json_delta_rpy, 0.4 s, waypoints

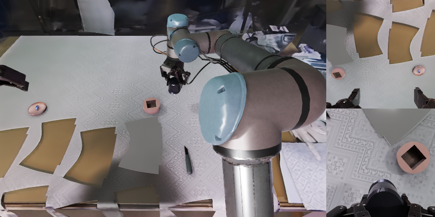R 704 -48 129, -1 0 -100, 49 87 0, 57. L 369 390 423, 48 -1 -88, 2 100 0, 88. Camera 3 -4 760, 66 1 -75, 1 -100 0

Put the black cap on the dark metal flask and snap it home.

{"right": {"position": {"x": 7.7, "y": -206.8, "z": 57.5}, "rotation": {"roll": 0.0, "pitch": 0.0, "yaw": -6.0}, "grip": 0.19}}
